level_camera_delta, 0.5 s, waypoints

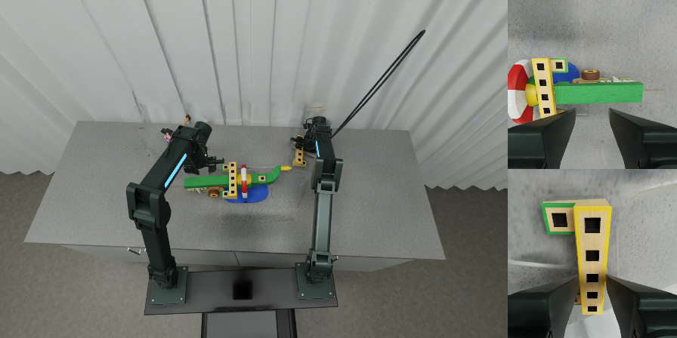R 223 1087 681, -27 92 29, -94 -32 13, 31. L -198 889 448, 1 100 -1, -100 1 -4, 39. Camera 1137, -1 89 46, 100 1 0

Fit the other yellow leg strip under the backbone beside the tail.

R474379472502496493484 L500500500500500500501
